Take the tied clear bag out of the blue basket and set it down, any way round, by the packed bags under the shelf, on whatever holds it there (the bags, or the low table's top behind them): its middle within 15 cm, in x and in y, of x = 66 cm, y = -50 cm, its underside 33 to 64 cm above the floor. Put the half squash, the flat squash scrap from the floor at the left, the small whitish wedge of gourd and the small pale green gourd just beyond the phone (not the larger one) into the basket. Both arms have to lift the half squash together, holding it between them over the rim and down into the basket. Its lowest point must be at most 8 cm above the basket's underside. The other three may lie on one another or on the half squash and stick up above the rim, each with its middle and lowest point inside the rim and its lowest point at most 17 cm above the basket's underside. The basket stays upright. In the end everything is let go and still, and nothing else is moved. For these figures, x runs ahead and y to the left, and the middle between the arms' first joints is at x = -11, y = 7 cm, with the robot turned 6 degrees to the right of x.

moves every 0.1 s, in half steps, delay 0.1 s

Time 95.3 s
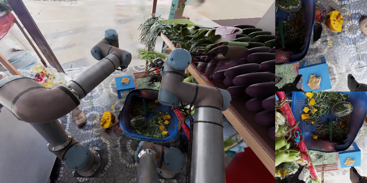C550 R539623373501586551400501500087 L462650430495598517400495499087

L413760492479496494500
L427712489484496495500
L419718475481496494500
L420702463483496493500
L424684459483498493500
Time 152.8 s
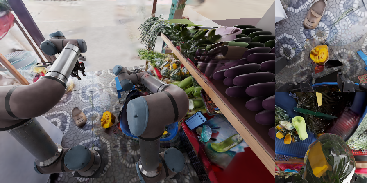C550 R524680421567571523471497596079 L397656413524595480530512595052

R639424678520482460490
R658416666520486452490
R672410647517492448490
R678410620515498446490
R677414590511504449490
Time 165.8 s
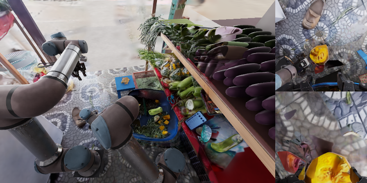C550 R427757361518597517404514523088 L399659414524595479534512593052

L570698558495574494500
L586736556493588493500
L570692542495572494500
L579712533493580493500
L586732520491586491500
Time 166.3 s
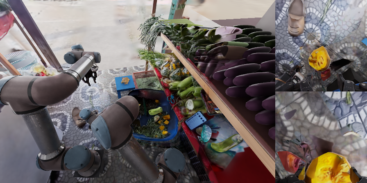C550 R427757361518597517404514523088 L408686423517594470565512575052

L569688512493570491500
L578714501491580489500
L583730486489586487500
L590754472485596485500
L572704471487576487500
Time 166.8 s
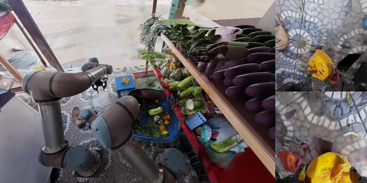C550 R427757362518597517404514523088 L420718424508592461590511542052

L569704460485578487500
L564698450485576485500
L559696440485576485500
L552684437485572485500
L543658440487562487500
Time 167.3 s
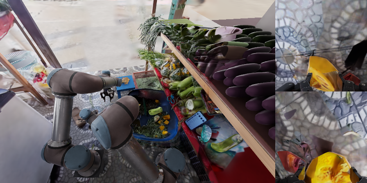C550 R427757362518597517404514523088 L431749419496588453600505501052

L530618451489546491500
L519576466491530495500
L510544479496518496500
L505524489498510498500
L503512494
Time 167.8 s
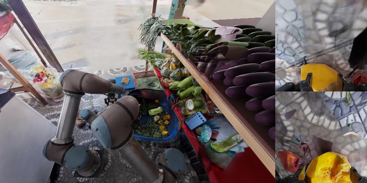C550 R427757362518597517404514523088 L435766412489586450598500478052

L502508498
L500504498
hold
hold
hold
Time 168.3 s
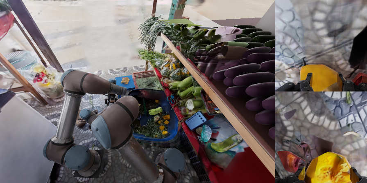C550 R427757362518597517404514523088 L435767412488586450597500476052

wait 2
R500512496500498500485 L500506496
R499524494500498500485 L499510494
R499536492500498500485 L499516490
R501544488 L499520488
R501542488 L499518488
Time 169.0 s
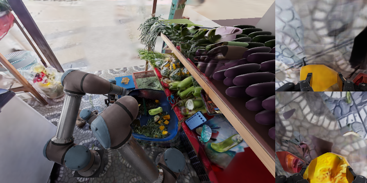C550 R427759362517597517404513523074 L435768411488586450597500476052

R501542488 L499520488500498500500
R501544488 L499520486
R501546488500498498500 L501522486
R501550488 L499522486
R499544488 L499520488
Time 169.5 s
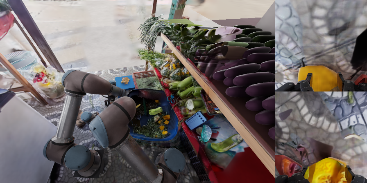C550 R427765360518597517403514522073 L435771409488586450597500477052

R499544492 L499518488
R498542496 L499514490
R500542498 L501512492
R500542500 L501512492
R500540502 L501510494500498500500
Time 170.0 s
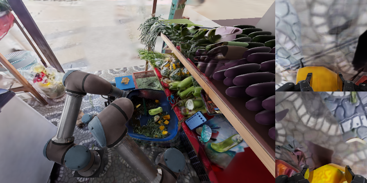C550 R427772359518597517403514522073 L435774407489586450597500477052

R500538502 L501510494
R500534502 L499508494
R500532502 L499508494
R500528502 L500506496
R500526502 L500506496
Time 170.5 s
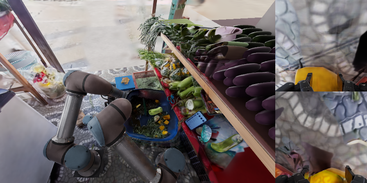C550 R427777359518597517403514522073 L435775406489586450597500478052

R500522502 L500506496
R500520502 L500506496
R502518502 L500504498
R502518502 L500504498
R502516502 L500504498
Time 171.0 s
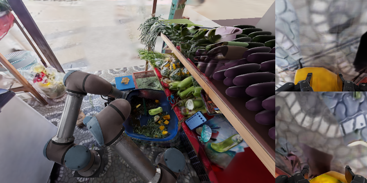C550 R427780359518597517403514522073 L435776406489586450597500478052

R502512502
R500510504 L502502496
R501506506 L501502494
R501504508 L501502494
R501504510 L501500492
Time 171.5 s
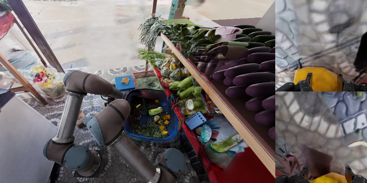C550 R427782360518597517403514522073 L435776405489586450597500478052

R501504510 L501500492
R503504510 L499500492
R503502510 L501498494
R503502508 L502498496
R503502508 L502496496
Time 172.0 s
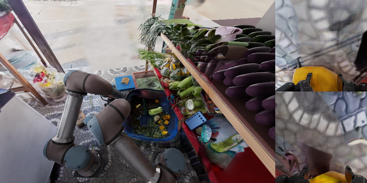C550 R427782361518597517403514522073 L434777404489586450597500478052

R501502508 L502498496
R501502508 L502498496
R501502508 L502498496
R503502508 L502496498
R503502506 L502496498
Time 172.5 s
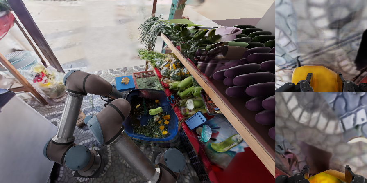C550 R427782362518597517403514522073 L434777403489586450597500478052

R502502504 L502496500
R502502504 L502496500
R502502504 L502496500
R502502504 L500496500
L500496500
L500496500
R502500504 L502496498
R503500506 L502496496
R503496506 L502492496
R503492506 L502488496
R503470506 L502466496
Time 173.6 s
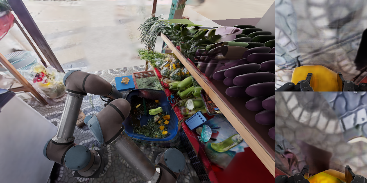C550 R427783362518597517403514521073 L434777403489586450597500478052

R505450506 L502446498
R503418508 L502420498
R503396508 L502398498
R505380508 L504384498
R505372506 L504374498
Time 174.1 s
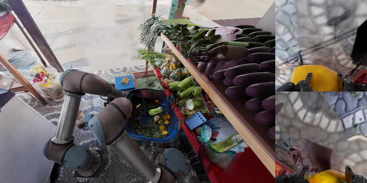C550 R427777362518597516403515521073 L435771403489586451597500478052

R503368506 L504370496
R503366506 L502368496
R503364506 L502366496
R503364506 L500366496
R503364506 L500366496
